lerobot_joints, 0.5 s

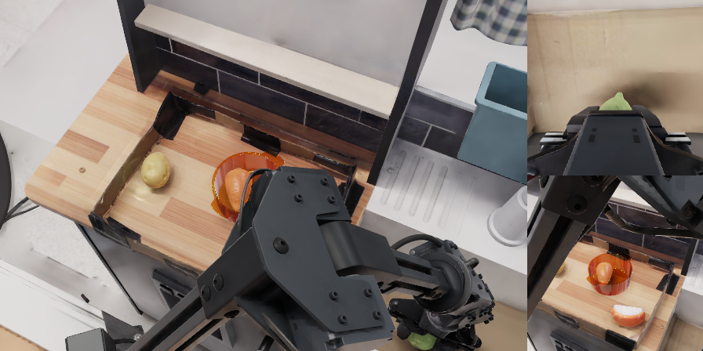R joints -46 33 20 2 36 -47, 231 -236 91, 0 1 -100, 1 -100 -1, 32. Camera 2 -149 751, 44 23 -87, 46 -89 0
{"j1.pos": -46.2, "j2.pos": 32.5, "j3.pos": 19.6, "j4.pos": 1.7, "j5.pos": 36.3, "j6.pos": -46.9, "grip.pos": 56}

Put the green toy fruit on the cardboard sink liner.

{"j1.pos": -46.0, "j2.pos": 36.4, "j3.pos": 18.7, "j4.pos": 2.0, "j5.pos": 31.8, "j6.pos": -48.3, "grip.pos": 0}
